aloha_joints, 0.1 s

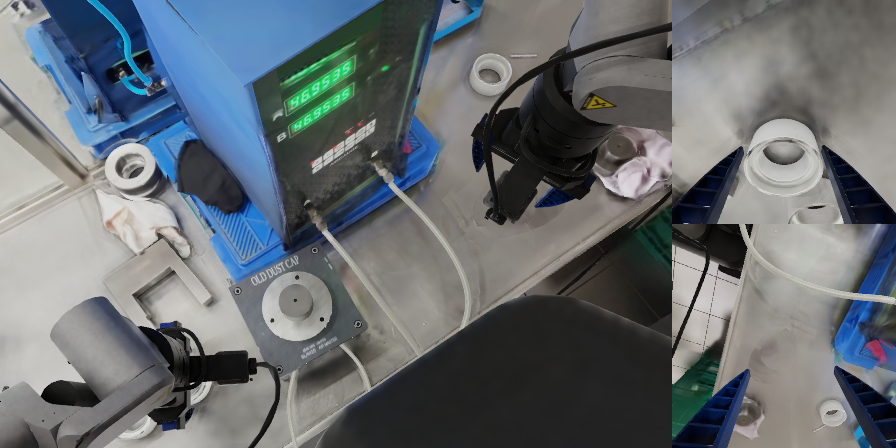R joints -15 -102 5 -130 82 -82 20, 264 -337 207, 1 2 -100, 92 39 2, 85. L joints -82 61 -98 -114 -106 -59 -51, 306 177 23, 0 0 -100, -91 42 0, 79. Camera 140 17 860, 29 -18 -94, -54 -84 0
[-1.426, 1.064, -1.719, -1.984, -1.846, -1.035, -0.885, 0.77, -0.263, -1.780, 0.089, -2.269, 1.439, -1.423, 0.347, 0.83]

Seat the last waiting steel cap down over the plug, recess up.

[-1.497, 1.132, -1.675, -2.063, -1.762, -1.098, -0.875, 0.84, -0.263, -1.780, 0.089, -2.269, 1.439, -1.423, 0.347, 0.84]
